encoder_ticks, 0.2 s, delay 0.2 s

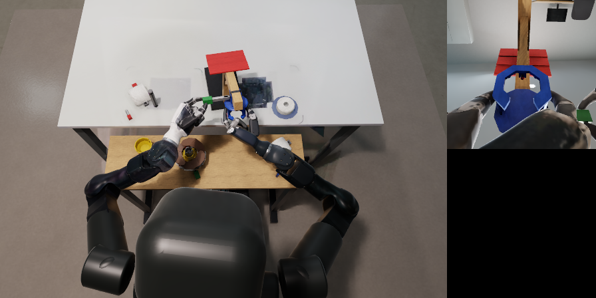R joints -41 -38 46 -15 -137 -1 -9, 489 -62 248, 96 20 20, -20 98 -2, 57, tips -1 78 171, 6 151 175, -6 102 117, -26 105 118, -44 107 116. L joints -43 31 -43 -23 -76 6 51, 483 32 296, 38 -81 46, 91 23 -35, 16, tips -6 85 180, -5 127 183, 9 98 122, 27 101 123, 45 104 119. Camera 12 -37 1085, 37 1 -93, 4 -100 0
1586,1621,2566,1881,490,2042,1941,57,-1,78,171,6,151,175,-6,102,117,-26,105,118,-44,107,116,1557,2398,1554,1788,1180,2118,2632,16,-6,85,180,-5,127,183,9,98,122,27,101,123,45,104,119

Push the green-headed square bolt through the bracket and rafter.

1586,1621,2566,1881,490,2042,1941,12,-1,78,171,6,150,175,-6,102,117,-26,105,118,-44,107,116,1542,2391,1533,1796,1181,2102,2645,0,-6,85,180,-5,127,183,9,98,122,27,101,123,45,104,119
